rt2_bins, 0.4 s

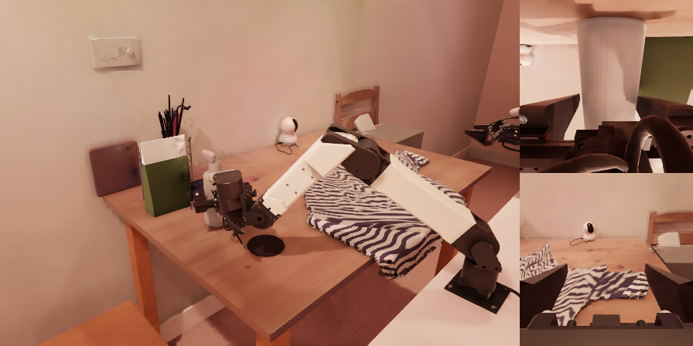R 243 -293 184, 100 4 -5, 4 -100 -2, 88. L 600 498 88, 92 -38 -11, 38 93 -1, 75. Camera -137 1023 516, 68 -63 -39, -68 -73 0

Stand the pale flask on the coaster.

0 128 128 128 128 128 128 0 129 129 129 129 127 129 179
